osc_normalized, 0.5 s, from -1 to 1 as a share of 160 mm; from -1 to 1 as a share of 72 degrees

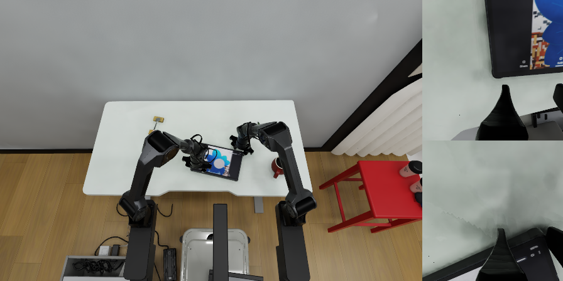R 360 -139 15, -1 -1 -100, -66 -75 2, 52. L 241 87 66, 1 -1 -100, -32 -95 0, 54. Camera -194 20 1196, 46 0 -89, 0 -100 0

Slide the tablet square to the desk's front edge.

[0.000, 0.000, 0.000, 0.001, -0.003, -0.006, -0.03, 0.805, -0.011, -0.018, 0.005, -0.003, 0.477, -0.05]
